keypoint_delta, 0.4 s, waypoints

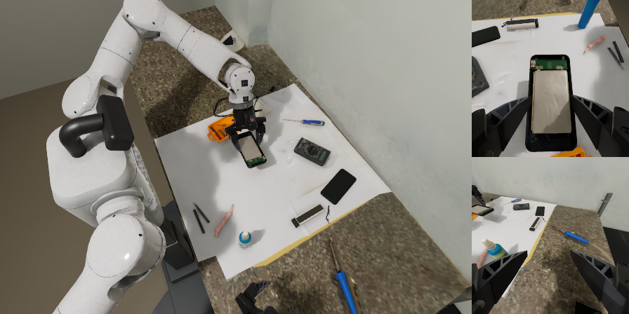R 104 743 25, 57 59 57, 71 -1 -70, 80. L 48 823 526, 16 89 -43, -93 -2 -37, 75. Camera 919, 0 86 50, 100 0 0

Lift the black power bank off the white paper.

L536453561516498515446496463
